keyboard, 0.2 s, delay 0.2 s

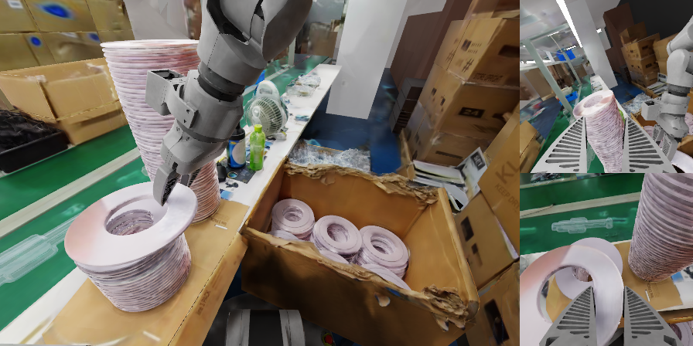R -164 273 310, -48 86 17, 48 10 87, 50. L -304 -31 257, 46 26 85, 76 39 -53, 65. Base. Camera 543, 1 59 81, 100 -2 0

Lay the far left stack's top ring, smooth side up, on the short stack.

R> a22 f22 w15 i2 e4 x10
